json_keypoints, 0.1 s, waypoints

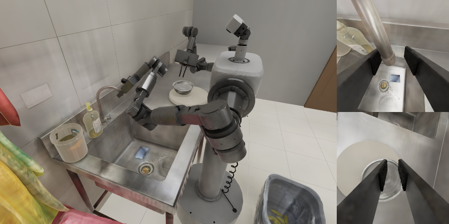R 377 -367 556, 15 35 -93, 96 18 22, 20. L 641 44 548, 69 12 -71, 16 -99 -1, 41. Camera 9 804 1052, 31 -76 -56, -93 -38 0
{"right": {"points": [359.5, -408.8, 667.4, 358.1, -370.5, 551.9, 396.1, -363.4, 560.6]}, "left": {"points": [558.4, 29.7, 633.1, 646.3, 14.1, 547.3, 636.5, 74.5, 548.1]}}

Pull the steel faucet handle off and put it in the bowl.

{"right": {"points": [359.9, -408.8, 667.7, 346.5, -372.5, 549.6, 408.6, -360.8, 563.9]}, "left": {"points": [558.2, 29.9, 633.4, 642.5, 34.0, 547.5, 639.4, 53.7, 547.7]}}
